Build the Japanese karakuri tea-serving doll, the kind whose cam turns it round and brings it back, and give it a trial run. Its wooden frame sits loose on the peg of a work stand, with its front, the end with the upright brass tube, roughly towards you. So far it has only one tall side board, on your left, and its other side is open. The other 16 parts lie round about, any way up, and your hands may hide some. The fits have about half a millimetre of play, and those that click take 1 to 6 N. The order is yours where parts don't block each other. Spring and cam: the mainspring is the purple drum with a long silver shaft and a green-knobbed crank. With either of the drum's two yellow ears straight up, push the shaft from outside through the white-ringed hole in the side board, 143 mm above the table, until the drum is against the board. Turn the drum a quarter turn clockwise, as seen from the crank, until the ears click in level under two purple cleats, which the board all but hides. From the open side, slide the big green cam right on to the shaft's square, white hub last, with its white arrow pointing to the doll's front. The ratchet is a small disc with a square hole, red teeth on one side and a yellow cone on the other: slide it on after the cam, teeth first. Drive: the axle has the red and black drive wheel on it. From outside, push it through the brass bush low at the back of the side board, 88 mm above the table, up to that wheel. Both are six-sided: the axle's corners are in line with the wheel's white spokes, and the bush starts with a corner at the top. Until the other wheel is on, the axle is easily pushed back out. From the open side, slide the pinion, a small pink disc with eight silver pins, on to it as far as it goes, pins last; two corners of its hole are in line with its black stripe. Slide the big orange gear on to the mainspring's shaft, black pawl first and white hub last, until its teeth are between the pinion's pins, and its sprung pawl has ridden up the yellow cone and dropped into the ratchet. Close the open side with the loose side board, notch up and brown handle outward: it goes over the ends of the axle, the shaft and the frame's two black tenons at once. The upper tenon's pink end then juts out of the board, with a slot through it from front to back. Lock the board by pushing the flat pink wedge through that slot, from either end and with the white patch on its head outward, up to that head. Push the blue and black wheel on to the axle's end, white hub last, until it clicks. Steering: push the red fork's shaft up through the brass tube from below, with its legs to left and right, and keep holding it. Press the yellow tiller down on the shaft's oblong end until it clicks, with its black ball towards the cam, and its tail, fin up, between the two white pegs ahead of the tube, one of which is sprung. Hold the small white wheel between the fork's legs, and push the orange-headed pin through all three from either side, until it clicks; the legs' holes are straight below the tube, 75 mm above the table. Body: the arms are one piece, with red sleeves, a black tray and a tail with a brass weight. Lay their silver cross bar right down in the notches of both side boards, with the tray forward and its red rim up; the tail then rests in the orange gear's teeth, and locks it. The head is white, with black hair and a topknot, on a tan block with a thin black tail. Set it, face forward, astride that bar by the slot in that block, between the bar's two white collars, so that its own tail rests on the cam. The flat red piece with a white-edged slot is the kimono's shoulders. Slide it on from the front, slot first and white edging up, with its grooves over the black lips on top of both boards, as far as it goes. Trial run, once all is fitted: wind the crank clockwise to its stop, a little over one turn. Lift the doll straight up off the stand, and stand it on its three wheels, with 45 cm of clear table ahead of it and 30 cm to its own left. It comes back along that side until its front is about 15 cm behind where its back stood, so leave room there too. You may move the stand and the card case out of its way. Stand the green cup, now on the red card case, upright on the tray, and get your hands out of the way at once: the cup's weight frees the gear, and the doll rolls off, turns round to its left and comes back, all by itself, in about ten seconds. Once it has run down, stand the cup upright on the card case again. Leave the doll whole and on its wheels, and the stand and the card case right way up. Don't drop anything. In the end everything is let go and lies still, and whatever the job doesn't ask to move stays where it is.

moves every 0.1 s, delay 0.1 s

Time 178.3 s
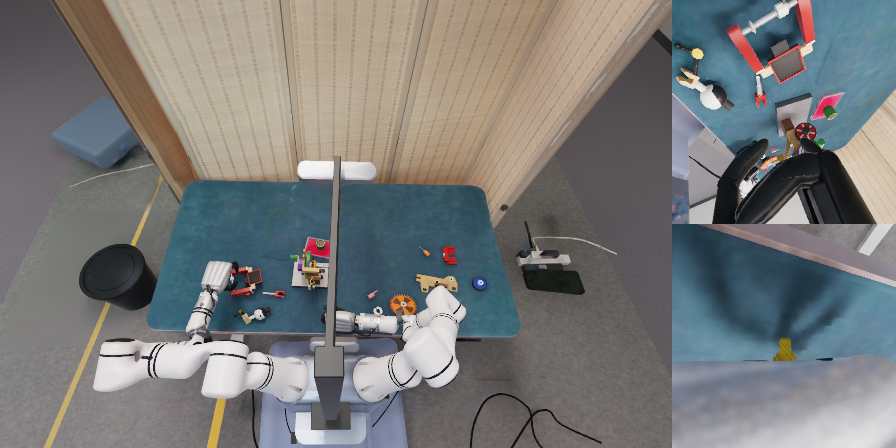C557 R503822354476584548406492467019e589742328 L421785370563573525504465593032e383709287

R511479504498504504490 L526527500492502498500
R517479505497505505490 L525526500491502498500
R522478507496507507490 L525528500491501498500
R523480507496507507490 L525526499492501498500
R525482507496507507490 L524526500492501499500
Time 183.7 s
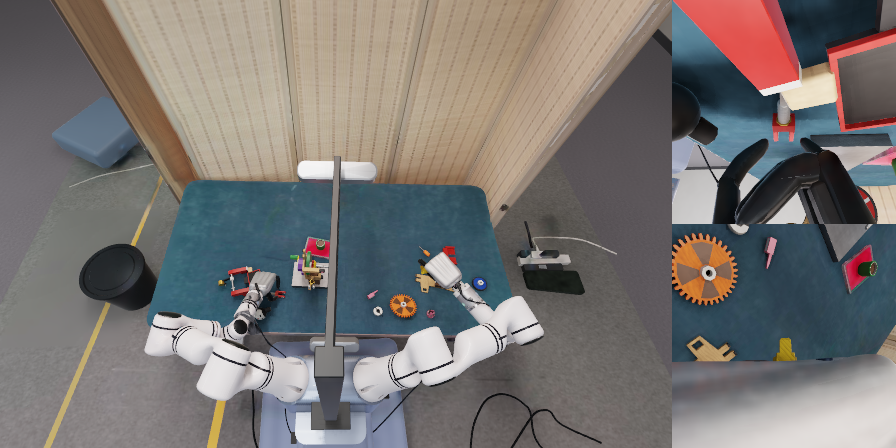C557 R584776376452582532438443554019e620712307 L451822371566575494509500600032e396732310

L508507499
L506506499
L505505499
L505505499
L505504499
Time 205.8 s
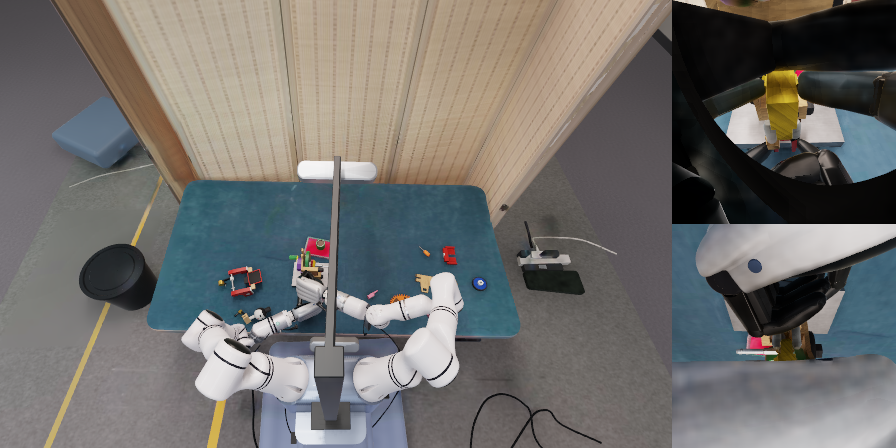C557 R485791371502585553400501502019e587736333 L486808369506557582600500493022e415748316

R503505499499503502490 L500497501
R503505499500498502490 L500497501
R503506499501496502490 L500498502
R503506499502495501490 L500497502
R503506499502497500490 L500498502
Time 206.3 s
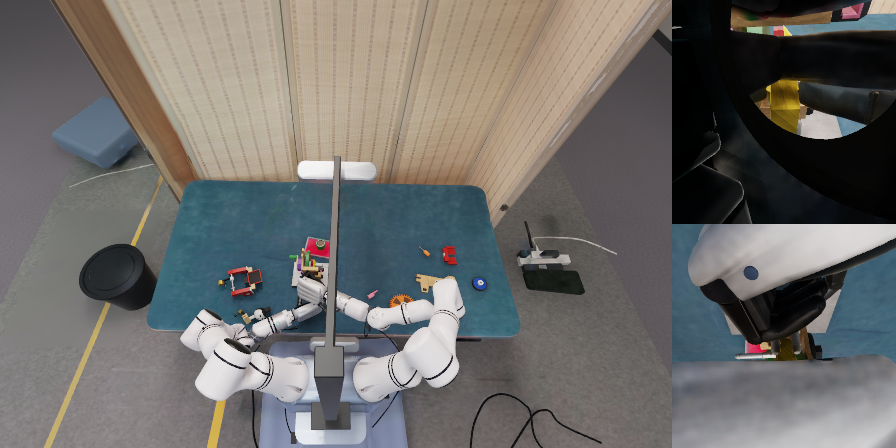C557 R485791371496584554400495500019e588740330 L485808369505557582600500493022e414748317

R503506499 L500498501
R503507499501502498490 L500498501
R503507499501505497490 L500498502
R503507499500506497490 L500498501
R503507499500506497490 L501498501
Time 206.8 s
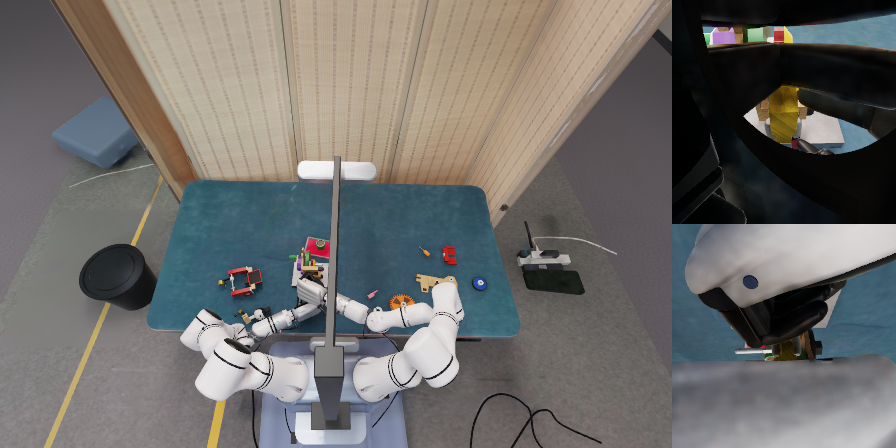C557 R485791371500581558400498503019e587742329 L485808370505557582600501493022e414748317

R503508498498503498490 L501498501
R504510498496500499490 L501498500
R504511498496498499490 L501498500
R504511498496498498490 L501498500
R504510498496498499490
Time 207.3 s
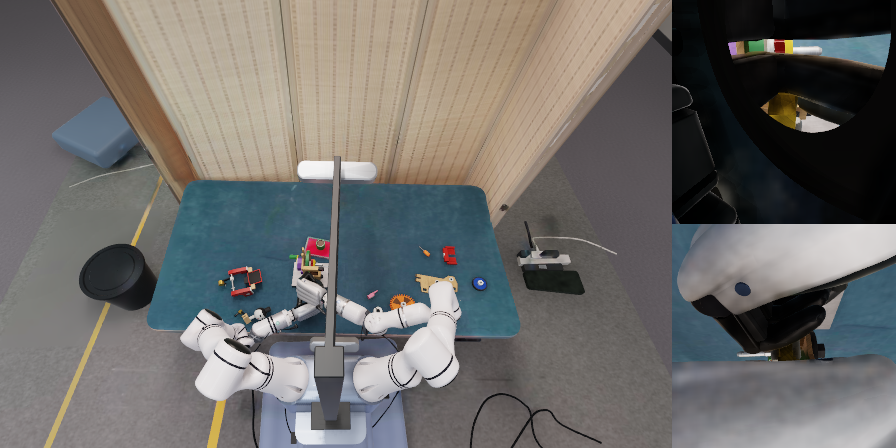C557 R485792371501582558400499503019e586742330 L485807370505557582600500493022e414748317

R504511497496498499490
R504511497497499498490
R504510497497500498490
R504510497497500498490
R504510497497500499490
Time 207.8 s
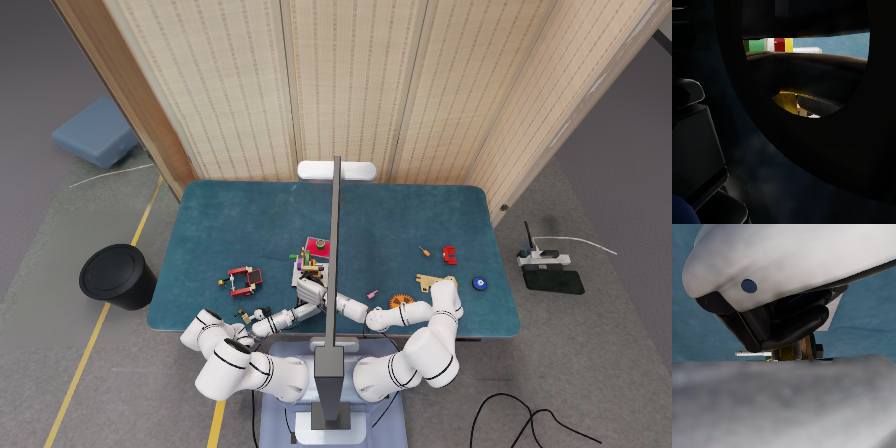C557 R485792371499582557400499501019e587741330 L485808370505557582600500494022e414748317

R504510497497500499490
R504510497497500498490
R504511497497501498490
R504511497496501499490
R504510496496500499490
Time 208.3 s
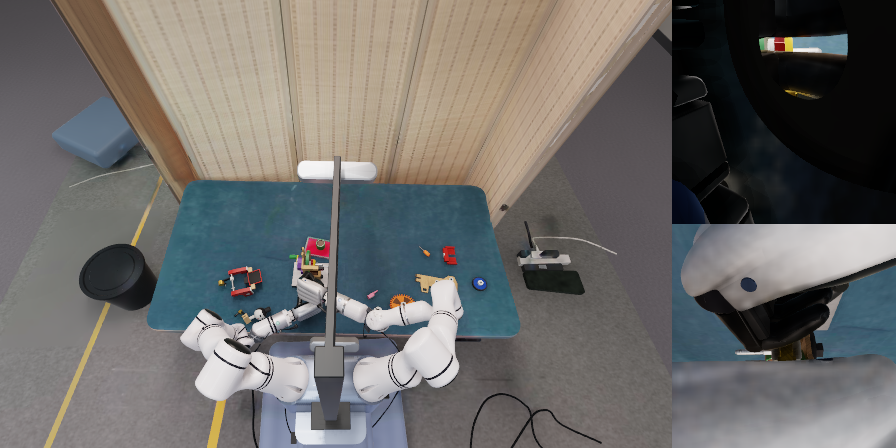C557 R485792371499582557400498501019e587740330 L485807370505557582600500494022e414748317

R504510496497500498490
R504511496497500498490
R504511496497500499490
R504511496497500499490
R504511496497500498490
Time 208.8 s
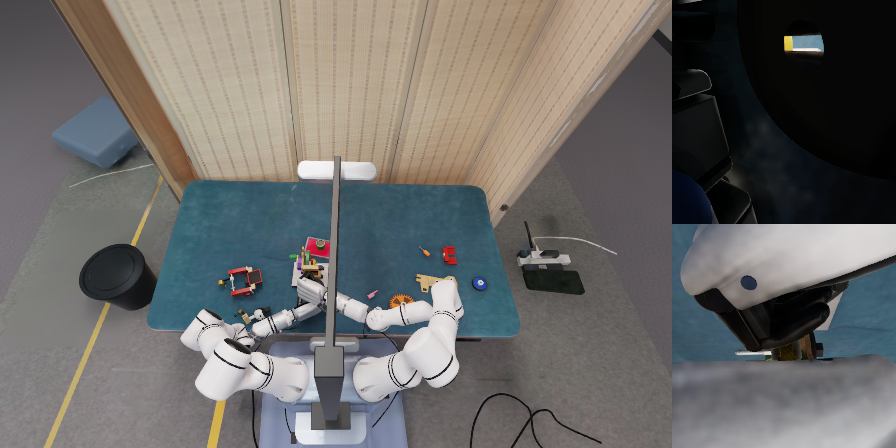C557 R485792371499582557400498501019e587740330 L485807370505557582600500493022e414748317

R503511496497500498490
R504511496497500498490
R504511495497500498490
R504511495497500498490
R503509495498500499490 L499501500
R502507495499500499490 L499502499
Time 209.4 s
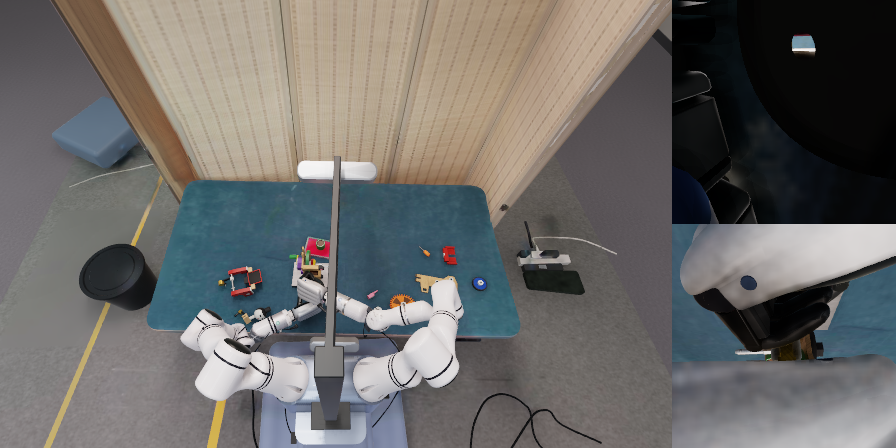C557 R485791372499582558400498501019e587741330 L485807370505556582600500493022e414748317

R502507495499500499516 L499504499500500500516
R502506494499500499516 L498505498499500501516
R502506495499500499518 L498505497499500501512
R500503497499500500510 L495513498497499503505
R500496497499500500506 L494515499497499504510
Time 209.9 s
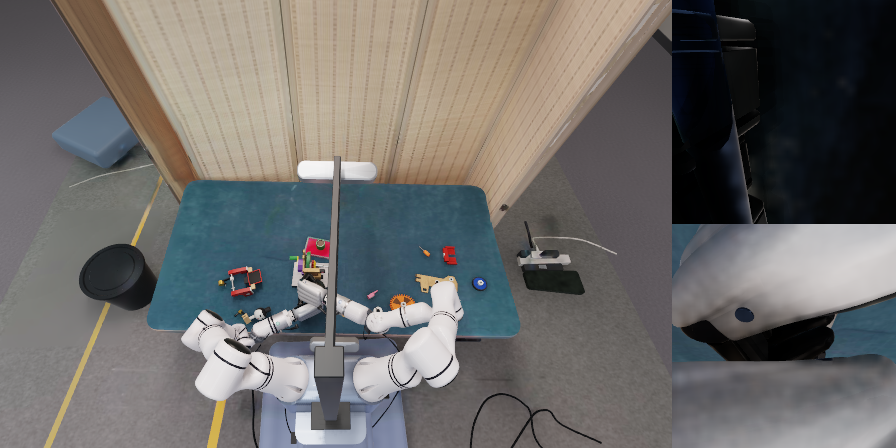C557 R486793370500582557400499501029e587741330 L487804369509554584600497492028e415748316

R501492496 L494516499497499504509
R500486494 L493518495497498504505
R500484493 L493521491496498504500
R500483492 L494522487496499504500
R500484493 L494522488497499505500
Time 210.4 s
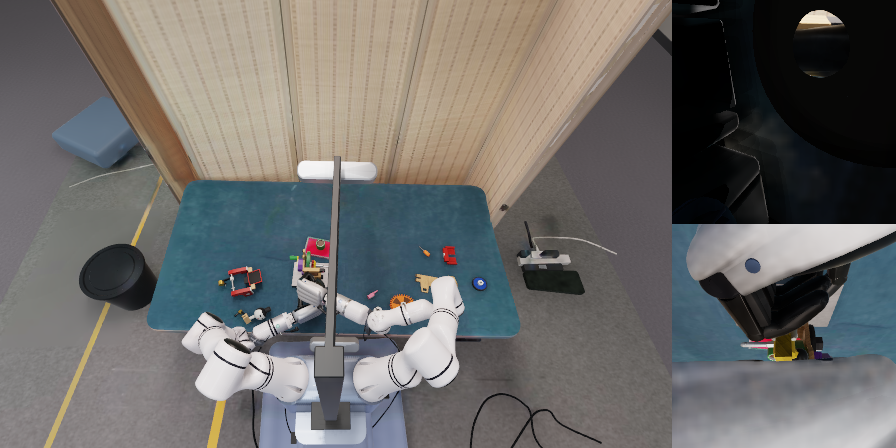C557 R486786368500582557400499501030e587737333 L486805366508553584600496493034e415750314

R500486494 L494522489496499505500
R500491496 L494519493496499504500
R500497498 L494519493496499504500
L494519492497499504500
L494520492497500504500
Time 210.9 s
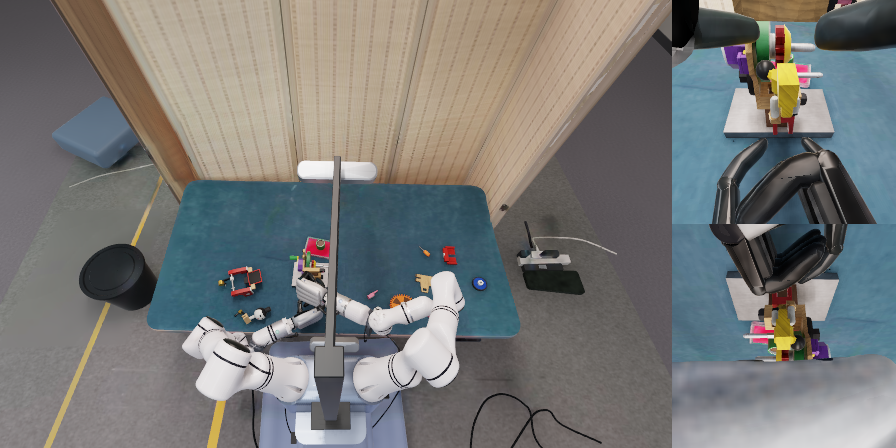C557 R486782367500582557400499501030e587735334 L486808362508553584600496493034e415752312

L494519492496500504500
L494519492496499505500
L494519492496499504500
L494519494496499504500
L495517496497499504500
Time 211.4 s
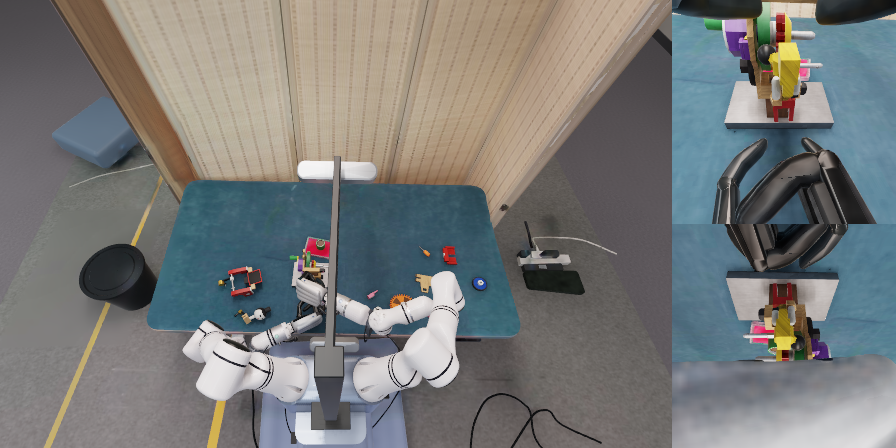C557 R486782367500582557400499501030e587735334 L486809360508554584600496493034e415753310

L495516498497499504500
L495516498497499505500
L495516498496499505500
L494516499496499504500
L495510500498500503500
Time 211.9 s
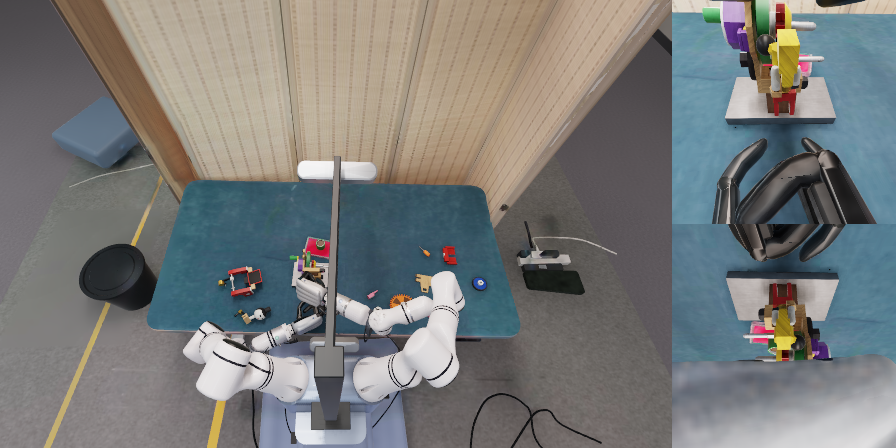C557 R486782367500582557400499501030e587735334 L485811359507555583600498493034e416753310

L498506499
L499504499
hold
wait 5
R513494497499501506496 L487493502497497495500
R527489494497503513500 L475486504493494491500
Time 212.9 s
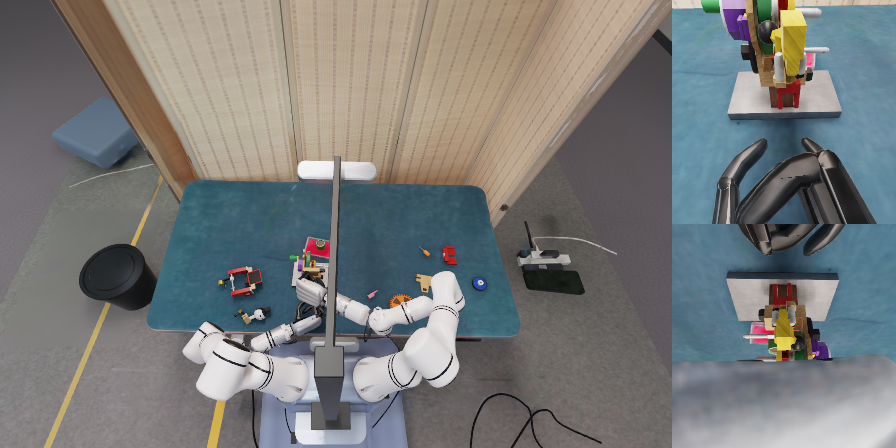C557 R487782366498583556400497502030e589735333 L484813359506557582600499494034e415753309

R525491494498503510500 L476486504495494492500
R524490493498502510500 L475486504495495492500
R528487492497503513500 L472485504493494490500
R526490496500503509500 L475486504495494492500
R525490495499502509500 L475486503495495492500
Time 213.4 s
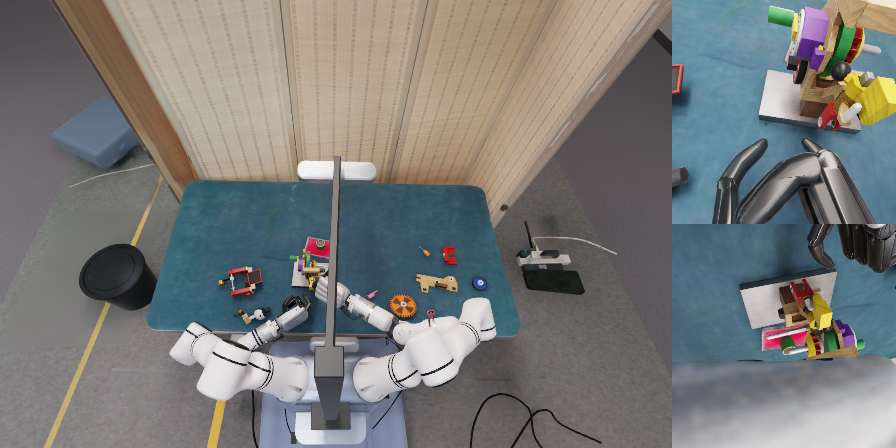C557 R501776363482584552404474509030e607737315 L471806361508565575598483505034e408748308

R530489494498503512500 L472484504493494489500
R527491497500503509500 L475486504495494492500
R526491496499503509500 L475486504496494492500
R531489495498504512500 L471484505494494490500
R527491496499504509500 L475486505495495492500
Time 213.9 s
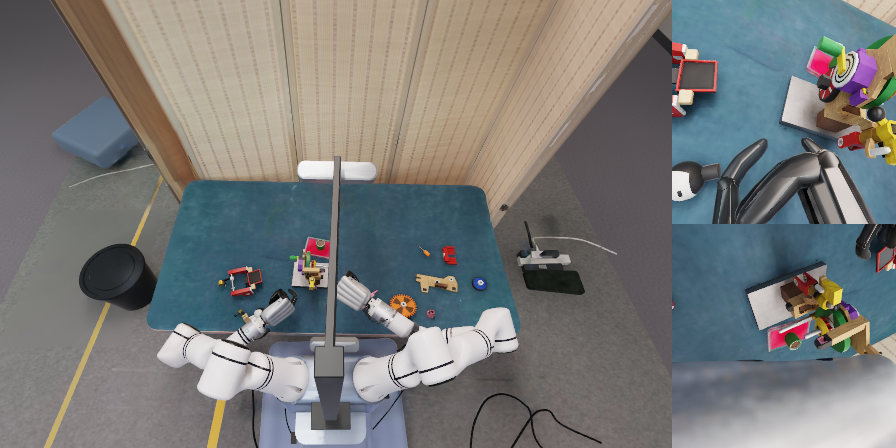C557 R516769359465580548414452516030e615729305 L457799363513573567592467518034e401743305

R526493497498504509500 L475485504495494492500
R530491497497505512500 L471483504494493490500
R525494499498504508500 L475485505496494492500
R523497502497505507500 L475485505495495492500
R527498505495507509500 L472483504493494490500
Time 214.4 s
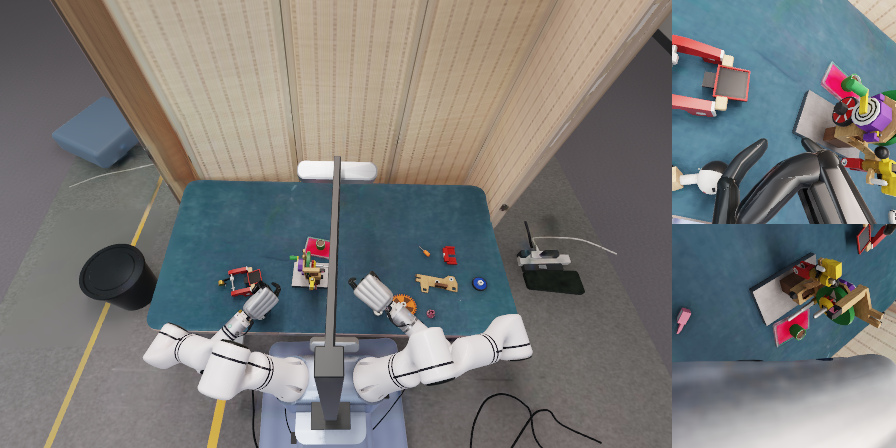C557 R528765358454576547425439526030e619725300 L445792365520578560584455531034e396736303

R523500505496506507500 L474485505496494493500
R522503508495507506500 L475486504495494493500
R525506511492509507500 L471484504493494490500
R521505510494507505500 L475485504496494492500
R521504512495507504500 L475485504496494493500
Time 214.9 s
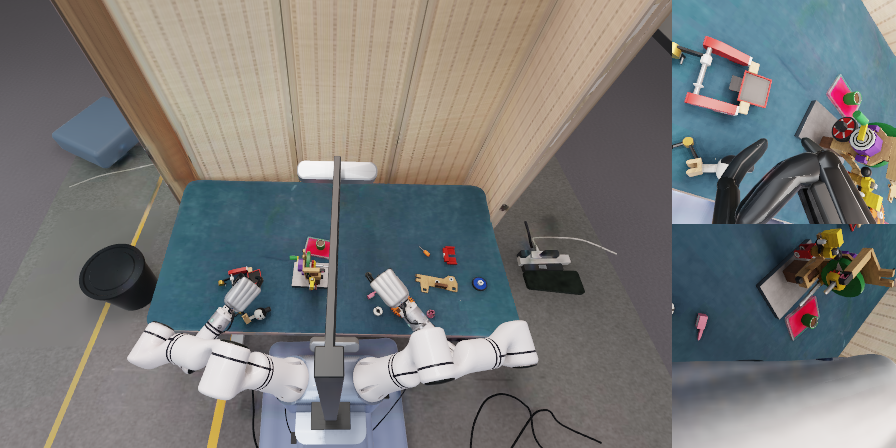C557 R540767362450575544438434543030e620723296 L431785367525581554573448545034e391728302

R525506515493510506500 L472484504493494490500
R521505512494508505500 L474485505496494493500
R520505511493508505500 L475485504496494493500
R524506514492510506500 L472483504493494490500
R519504512494507505500 L475485505495495493500
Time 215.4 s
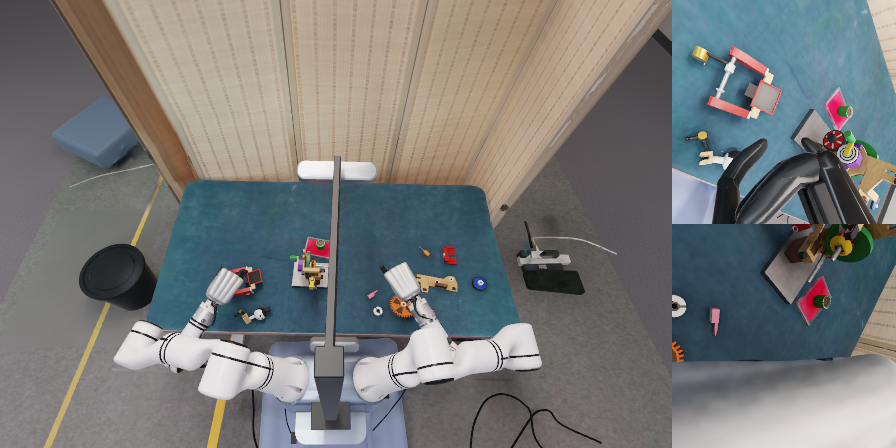C557 R550770367449575542452435559030e621722294 L419779369534582547559443557034e388721300

R520505513493508505500 L488493502499497498500
R527507516490511507500 L498498500
R518504510494507505500
R518504511494506504500
R525506515491510507500
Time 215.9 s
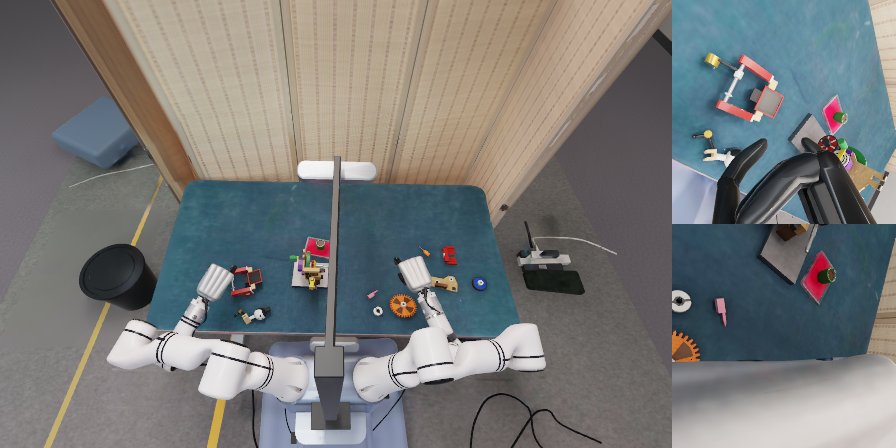C557 R561773373447575539469440573030e622719293 L415777370535582546555442560034e386716299

R518503511495507505500
R516503511494506505500
R525507516491510507500
R518503511494507505500
R516504510494506505500
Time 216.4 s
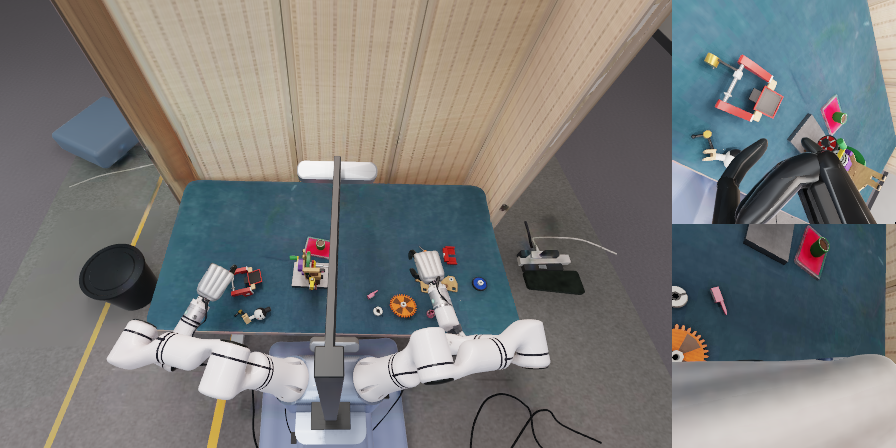C557 R574776380444574538490449585030e623714294 L415776370535581546555442560034e386716299

R524506515491510507500
R518503512494507504500
R515505512495507505500
R521511516492510508500
R517507512495507504500
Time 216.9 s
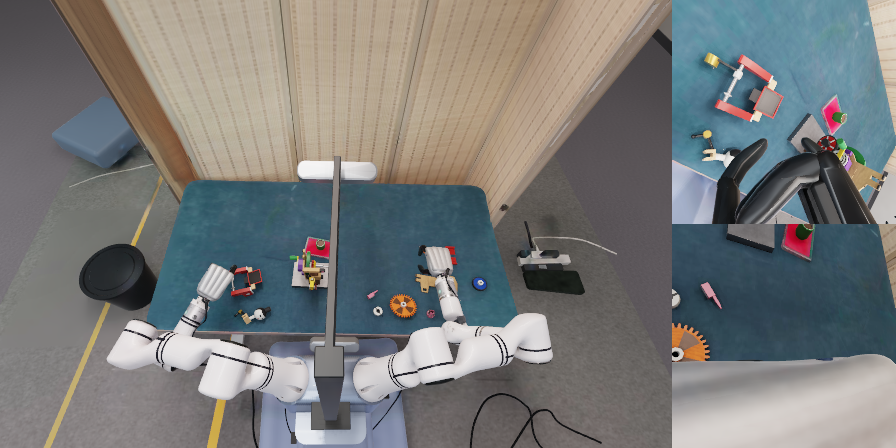C557 R583779386441572537508460591030e623711297 L415776370535581546555442560034e386716299

R514510512497508503500
R517519515495512507500
R513514512497509505500
R510515512498508504500
R513523516498512505500
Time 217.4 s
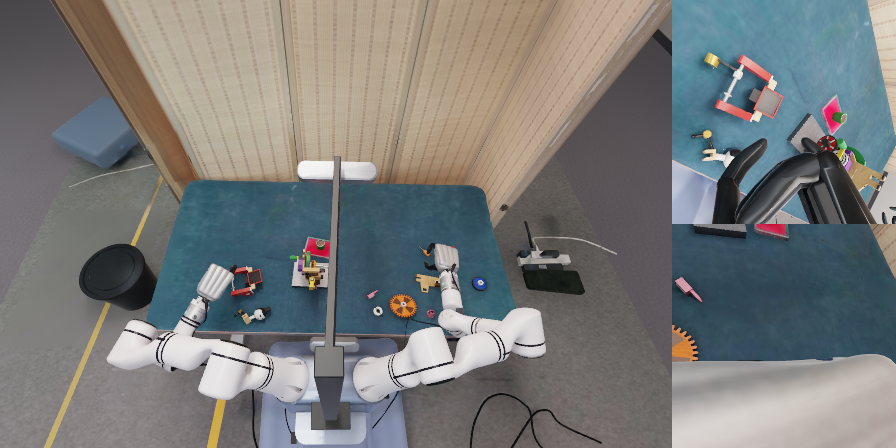C557 R591786391441569541526468591030e621714301 L415776370535581546555442560034e386716299

R512520513498510504500
R511519513499510505500
R513524516499513506500
R510521513499511504500
R511519514499511504500
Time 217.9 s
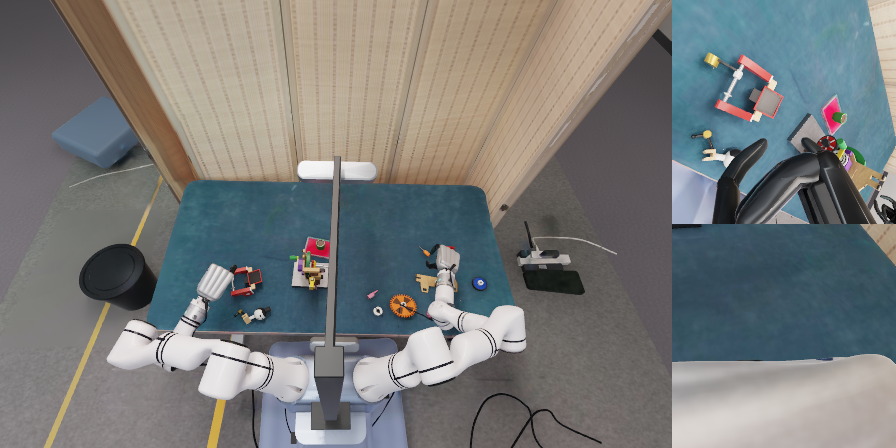C557 R597799398444565551549476584030e616726307 L415776370535581546555442560034e386716299

R515524516498513505500
R511521512498511505500
R510520513499510505500
R511521514499511505500
R511520512498510504500
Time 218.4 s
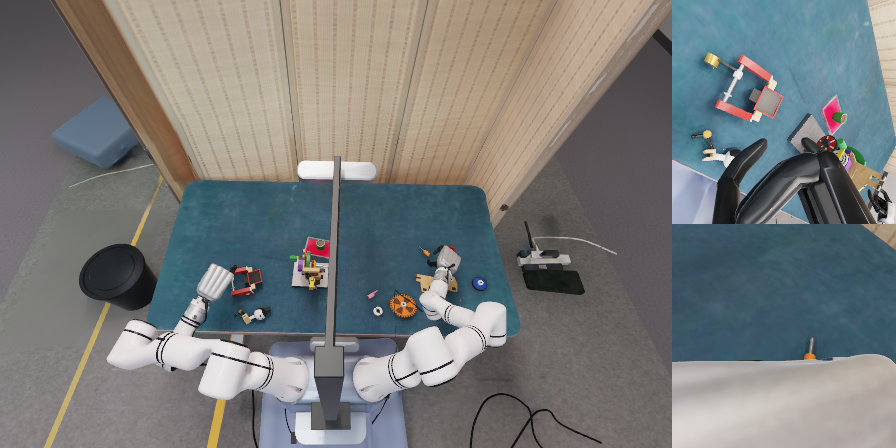C557 R604811405450562560567484572030e610734312 L415776370535581546555442560034e386716299

R506511508499506502500
R505509507500505502500
R505510507500506503500
R505510506499505502500
R504508506499504502500
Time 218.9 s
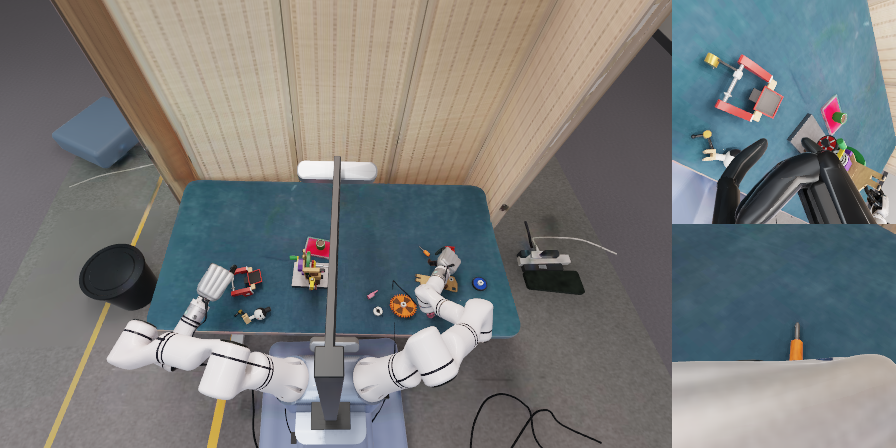C557 R607817408454561565575488565030e604739316 L415776370535581546555442560034e386716299

R504507505499503502500
R503506504500503501500
R503505504500503501500
R502505504500503501500
R503505504500503501500
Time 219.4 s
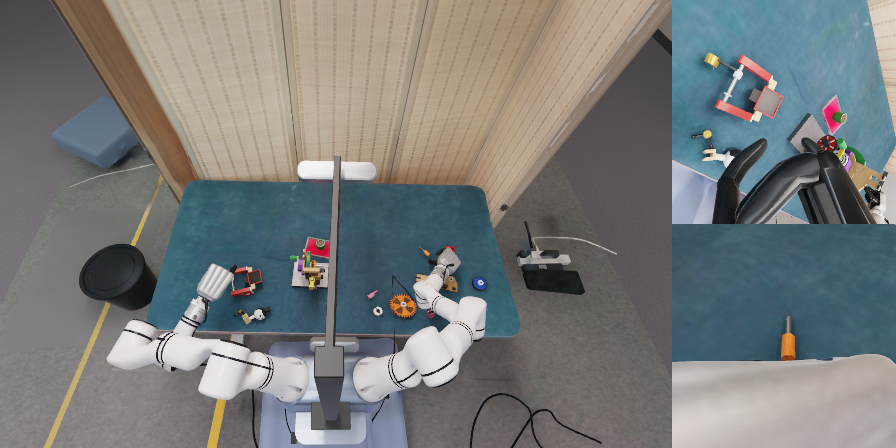C557 R609820410457561567579490561030e601741318 L415776370535581546555442560034e386716299

R501504502
hold
hold
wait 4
R495505507
R492509512
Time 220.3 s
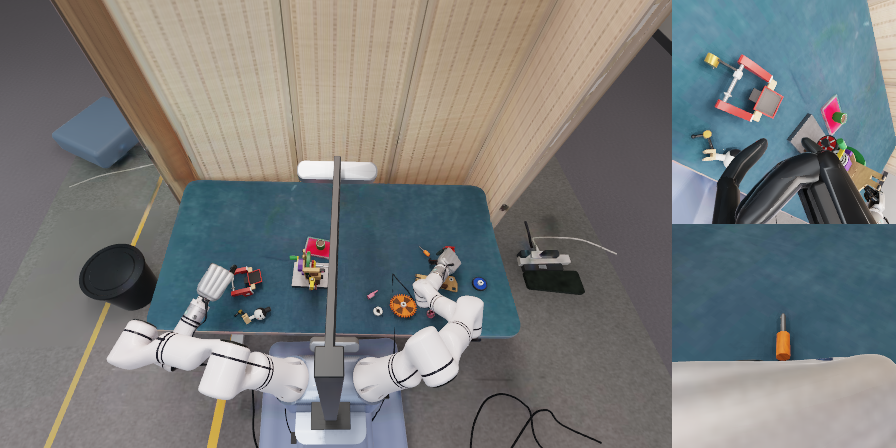C557 R609821411457560567580491559030e599742319 L415776370535581546555442560035e386716299

R492508509
R497506507
R498506507
R496506506
R498504504499500501500
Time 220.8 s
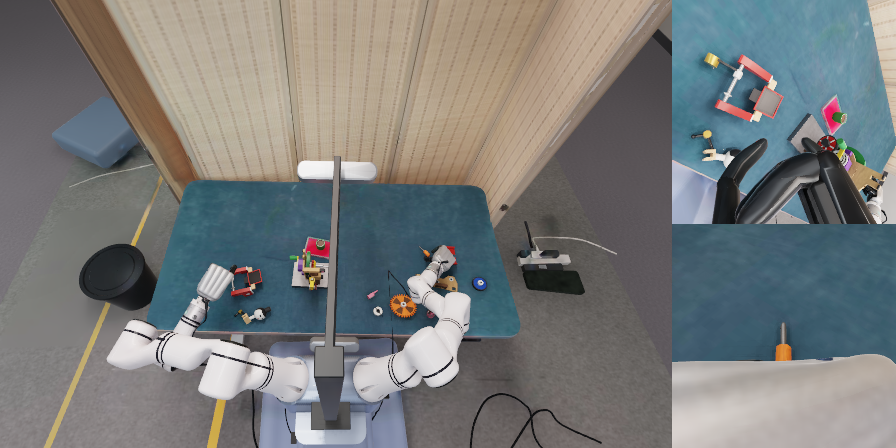C557 R605825416457560567580491560030e592745323 L415776370535581546555442560035e386716299

R498503504
R498503505
R498503503
R499502501
R501501501500501500488
